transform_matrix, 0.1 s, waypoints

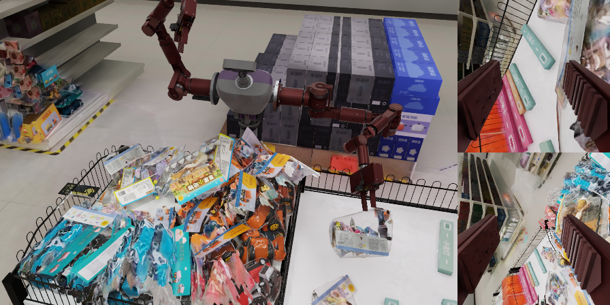R 509 -145 855, 85 18 -50, -38 -46 -80, 46. L 581 637 282, 84 18 -51, -40 -44 -80, 44. Camera 1900 389 1377, -80 -20 -56, -25 97 0
right matrix: 0.379 -0.376 0.846 0.509 -0.867 -0.464 0.182 -0.145 0.324 -0.802 -0.502 0.855; gripper: 0.046
left matrix: 0.371 -0.398 0.839 0.581 -0.879 -0.443 0.178 0.637 0.301 -0.803 -0.514 0.282; gripper: 0.044

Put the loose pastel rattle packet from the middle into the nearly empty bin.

done
